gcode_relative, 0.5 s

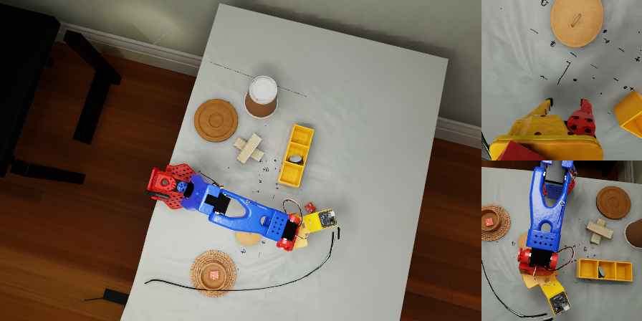R 262 -26 46, 22 -2 -97, -48 87 -13, 40. Camera 136 -7 800, -4 13 -99, 97 26 0

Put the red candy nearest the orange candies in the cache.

G91 G1 X36.3 Y46.4 Z-9.8 A0.3 B0.4 C8.6 S39.9
